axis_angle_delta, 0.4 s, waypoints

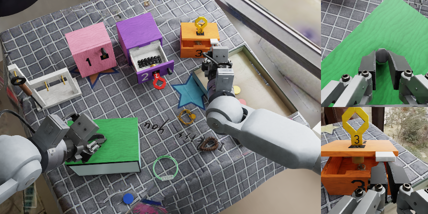R 683 -208 96, 94 -18 -30, -19 -98 0, 6. L 402 173 173, 35 -47 -81, -81 -59 0, 18. Camera 109 68 987, 40 -7 -92, -17 -99 0

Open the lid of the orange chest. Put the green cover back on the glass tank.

right position: 2.7 -0.6 3.9; rotation: 0.23 0.97 -0.04 6.3; gripper: 0.6
left position: 0.1 0.1 0.0; rotation: 0.29 -0.88 0.37 0.2; gripper: 0.3
